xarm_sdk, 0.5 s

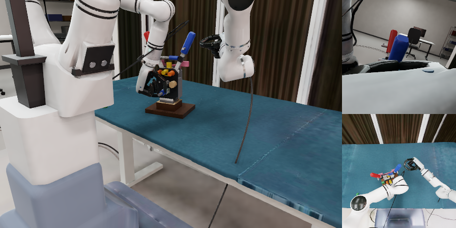R 496 -60 285, -22 97 14, 95 18 27, 0, tips -6 103 108, -25 105 143, -24 69 86, -40 74 73, -55 78 62. L 397 35 94, 66 -32 -68, -35 68 -65, 19, tips -13 97 117, 3 116 149, 10 72 83, 28 75 80, 45 79 71. Camera -314 -648 377, 70 63 -35, 67 -74 0
right.set_servo_cartesian([496.1, -59.8, 284.9, 63.4, -72.4, -141.6])
right.set_gripper_position(0)
right.move_thumb(-6.0, 102.7, 108.4)
right.move_index(-24.7, 105.2, 143.0)
right.move_middle(-23.9, 68.8, 86.0)
right.move_ring(-39.5, 74.4, 73.4)
right.move_little(-55.3, 77.5, 62.0)
left.set_servo_cartesian([397.0, 35.0, 94.2, -136.5, 19.6, -135.0])
left.set_gripper_position(152)
left.move_thumb(-12.8, 96.5, 117.1)
left.move_index(3.1, 116.3, 148.7)
left.move_middle(10.2, 72.4, 83.2)
left.move_ring(28.4, 75.2, 79.9)
left.move_little(45.0, 79.5, 70.7)

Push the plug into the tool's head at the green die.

right.set_servo_cartesian([495.9, -59.9, 284.7, 63.4, -72.3, -141.7])
right.move_thumb(-6.2, 102.6, 108.8)
right.move_index(-24.6, 105.1, 142.9)
left.set_servo_cartesian([400.6, 36.0, 93.9, -136.6, 19.7, -135.0])
left.set_gripper_position(0)
left.move_thumb(-12.7, 96.2, 117.8)
left.move_index(3.1, 116.5, 148.8)
